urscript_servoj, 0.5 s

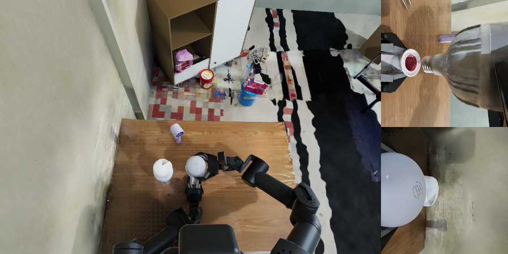R joints -53 -40 83 -84 -52 -15 42, 416 30 170, -5 98 -19, 100 5 1, 94. L joints -1 17 -55 -89 20 -6 53, 401 21 23, 96 1 -28, 1 -100 0, 33. Camera 74 48 1305, 44 0 -90, 2 -100 1
servoj([-0.9305, -0.6991, 1.4548, -1.4636, -0.9097, -0.2684, 0.7383]) # right
rq_move(31) # right
servoj([-0.0154, 0.2882, -0.9524, -1.5605, 0.3417, -0.1009, 0.9165]) # left
rq_move(176) # left

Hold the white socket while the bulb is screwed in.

servoj([-0.9239, -0.6864, 1.4579, -1.4504, -0.9050, -0.2740, 0.7332]) # right
rq_move(129) # right
servoj([-0.0368, 0.3020, -0.9824, -1.5586, 0.3665, -0.1111, 0.9376]) # left
rq_move(255) # left
